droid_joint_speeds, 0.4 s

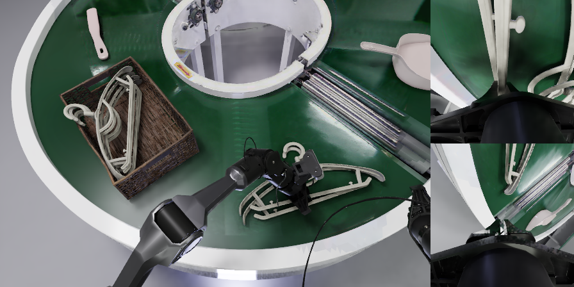R joints -14 45 -39 0 50 61, 204 -365 189, 62 -19 -76, 78 27 57, 6. L joints -45 137 -112 -39 55 46, 293 -173 40, -5 -63 -77, 95 21 -24, 10. Camera 3 10 879, 48 7 -87, 1 -100 -7

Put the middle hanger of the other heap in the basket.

[0.00, 0.00, 0.00, 0.00, 0.00, 0.00, 0.93, 0.02, -0.23, -0.19, 0.29, 0.29, -0.51, 1.00]
